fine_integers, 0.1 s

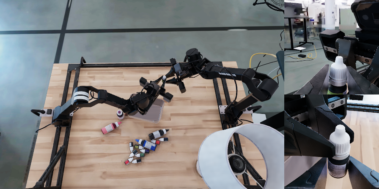R 171 -99 174, -18 92 -35, 98 20 1, 19. L 164 -92 199, 81 -57 10, -57 -82 -1, 17. Camera -304 12 1019, 42 1 -91, -1 -100 -1
17086,-9937,17360,-12843,-15818,-9108,1946,16425,-9171,19927,17663,-5720,19593,1652

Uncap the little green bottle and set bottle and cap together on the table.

17103,-9953,17346,-12855,-15814,-9103,0,16479,-9156,21297,17598,-5742,19644,0
